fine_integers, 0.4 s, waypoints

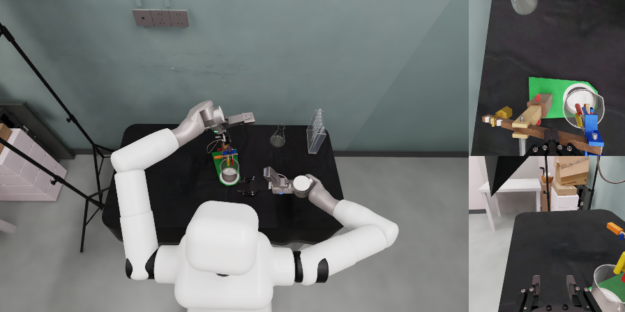R 356 -51 194, 7 96 -26, 100 -8 0, 37. L 556 6 261, 24 -26 -94, -95 -24 -17, 0. Camera -128 -15 1243, 52 0 -85, 2 -100 2
35557,-5069,19440,-14677,-13566,-11199,3689,55616,558,26115,23731,-18971,5427,0

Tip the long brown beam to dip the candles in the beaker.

35576,-5080,19434,-14675,-13585,-11189,3700,55211,547,25004,23687,-18910,5478,0
